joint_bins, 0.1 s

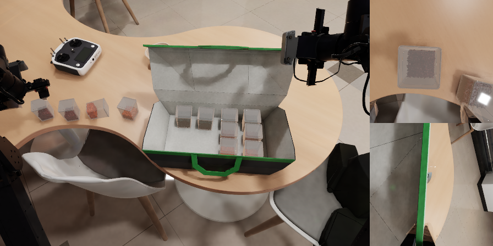R joints -3 109 113 -43 -30 -89, 533 -253 271, 68 44 -59, 67 -5 74, 5. L joints 23 134 135 -68 3 1, 499 521 114, 32 12 -94, 38 -92 1, 75. Camera 0 -1 704, 57 4 -82, 2 -100 -4

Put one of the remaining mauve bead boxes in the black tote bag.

128 128 128 128 128 128 0 128 136 132 132 128 128 219
